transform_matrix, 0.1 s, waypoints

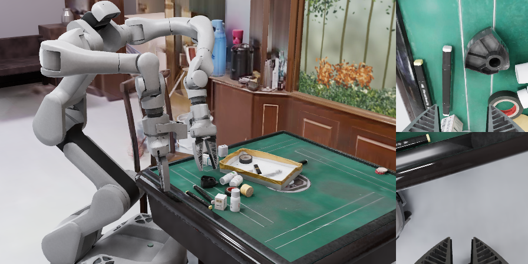R 446 -390 150, 14 -4 -99, 62 -78 11, 22. L 491 -99 103, 28 -34 -90, 61 78 -11, 54. Camera 1032 -1661 847, -33 88 -34, 94 35 0
right matrix: 0.772 0.621 0.136 0.446 0.631 -0.775 -0.038 -0.390 0.082 0.115 -0.990 0.150; gripper: 0.022
left matrix: -0.739 0.612 0.281 0.491 0.518 0.784 -0.344 -0.099 -0.431 -0.108 -0.896 0.103; gripper: 0.054

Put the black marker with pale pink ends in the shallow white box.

right matrix: 0.770 0.623 0.136 0.446 0.632 -0.774 -0.039 -0.389 0.081 0.116 -0.990 0.151; gripper: 0.023
left matrix: -0.695 0.658 0.289 0.478 0.559 0.748 -0.359 -0.124 -0.452 -0.088 -0.888 0.103
